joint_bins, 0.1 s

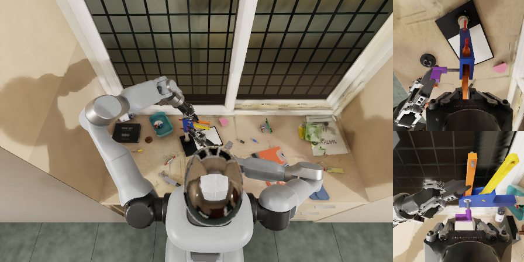R joints -24 46 -57 116 141 27 -12, 462 89 287, 69 72 1, 0 1 -100, 33. L joints 124 62 -64 -84 102 -3 -52, 512 42 282, -7 -51 -86, 99 -14 1, 11. Camera -151 26 1309, 50 2 -86, 0 -100 -2

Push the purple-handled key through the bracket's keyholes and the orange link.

128 128 128 127 128 127 128 0 128 128 128 128 128 128 128 0
